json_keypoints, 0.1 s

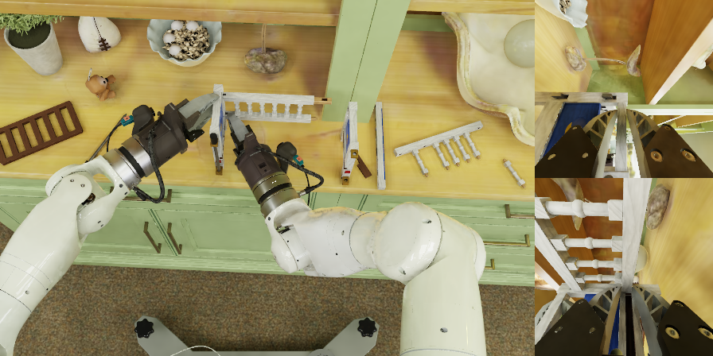R 623 45 93, 89 46 -1, 0 -1 -100, 14. L 610 69 185, 67 -75 -2, 1 -1 100, 12. Camera 85 -26 1048, 40 0 -92, 0 -100 0
{"right": {"points": [516.5, -10.6, 94.5, 623.0, 44.9, 110.2, 622.9, 44.6, 76.5]}, "left": {"points": [529.9, 158.6, 186.9, 610.0, 68.9, 200.5, 609.6, 69.3, 168.8]}}

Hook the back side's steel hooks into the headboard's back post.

{"right": {"points": [516.6, -10.7, 101.9, 623.0, 45.0, 110.6, 622.9, 44.7, 90.6]}, "left": {"points": [529.9, 157.5, 188.0, 609.8, 67.7, 196.2, 609.5, 67.9, 176.2]}}
